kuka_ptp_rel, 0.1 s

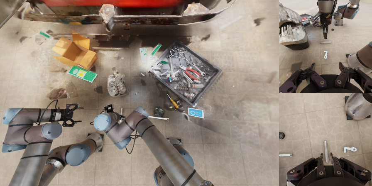R joints 137 -80 116 -125 -89 -307, 238 120 84, -1 0 -100, 10 99 0, 29. L joints 104 -113 138 -103 -125 -71, 243 372 156, -1 -58 -81, -100 2 0, 88. Camera 317 -63 819, 16 4 -99, 5 -100 -3

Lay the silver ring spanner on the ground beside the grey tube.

R: PTP_REL {A1 -1.21, A2 -0.99, A3 1.11, A4 -0.17, A5 0.01, A6 1.89}
R: GRIP(29.7)
L: GRIP(87.4)
